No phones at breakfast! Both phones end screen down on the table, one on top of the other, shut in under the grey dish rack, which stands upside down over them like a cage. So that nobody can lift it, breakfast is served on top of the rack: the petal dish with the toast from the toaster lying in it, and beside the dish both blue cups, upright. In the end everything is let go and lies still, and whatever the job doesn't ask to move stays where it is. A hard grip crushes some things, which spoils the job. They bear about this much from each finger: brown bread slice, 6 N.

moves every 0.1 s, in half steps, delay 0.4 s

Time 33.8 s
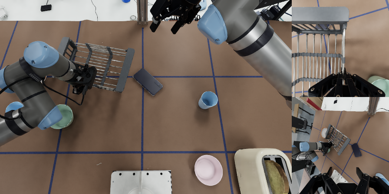C570 R513600341455587479579550537087 L437674331513598515473518405006

L666430494570570448495
L664430493570570448495
L649436494563562454495
L631442494557556458495
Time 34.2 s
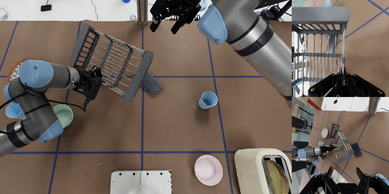C570 R513600341455587479579550537087 L457665331539586533455549425006

L602454493545544468495
L578464494536532475495
L549476496524522484495
L529486498514512491495
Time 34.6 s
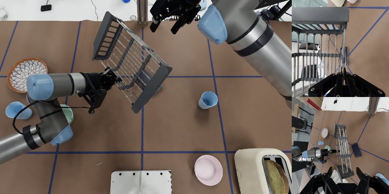C570 R513600341455587479579550537087 L476658330566564539452576457006

L515492500507506494495
L508494501
L504496501
L502496501
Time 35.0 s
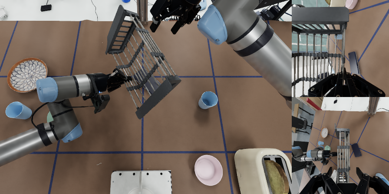C570 R513600341455587479579550537087 L487653330578550537456587477006

hold
hold
hold
hold
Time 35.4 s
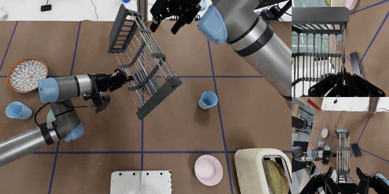C570 R513600341455587479579550537087 L488653329580548537457588480006

R497504501
R494508500
R488520497
R483532495
R477546493
R472556489
R470562488
R469564486
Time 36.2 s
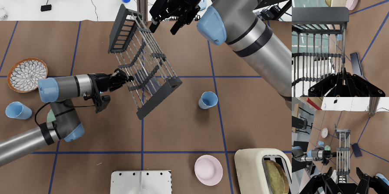C570 R512601341455587479578550537087 L488652329580547537457588480006

R471558486
R475552488
R480540492
R485530494
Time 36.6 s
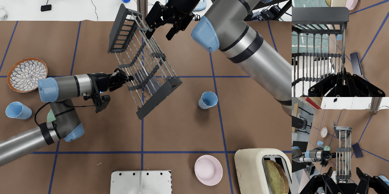C570 R509606340455587479578550537087 L488652330580547537457588480006

R491520496
R494512498
R498508499500500500460
R499504502500500500460
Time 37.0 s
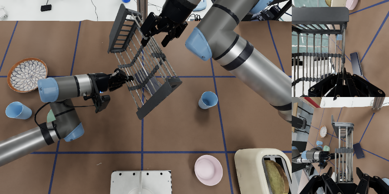C570 R506613338455587479578550537087 L488652330580547537457588480006

R499502502500500500460
hold
R500500500500500500460
R500500500500500500460
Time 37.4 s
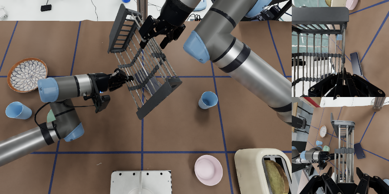C570 R505614338455587479578550537087 L488652330580547537457588480006

R500500500500500500460
R500500500500500500460 L500500500500500500540
L500500500500500500540
L494496498500500500540
